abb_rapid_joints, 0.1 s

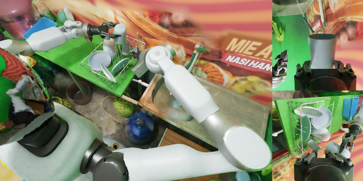R joints -135 -41 110 114 -3 9 -38, 494 19 612, 41 67 -62, 0 68 73, 22. L joints 5 -25 42 -81 101 19 -50, 596 146 630, 36 -93 10, 92 37 15, 65. Camera 28 -276 1224, 41 24 -88, 49 -87 0
T_ROB_R: MoveAbsJ [-135.2,-41.3,109.6,114.0,-2.6,9.3,-37.8], vmax, fine, tool0;
T_ROB_R: g_MoveTo 21.5;
T_ROB_L: MoveAbsJ [5.2,-24.8,42.1,-80.7,100.8,19.4,-50.5], vmax, fine, tool0;
T_ROB_L: g_MoveTo 65.4;

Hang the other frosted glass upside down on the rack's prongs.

T_ROB_R: g_MoveTo 21.8;
T_ROB_L: MoveAbsJ [2.9,-24.9,44.6,-78.8,105.9,19.0,-52.0], vmax, fine, tool0;
T_ROB_L: g_MoveTo 25.0;
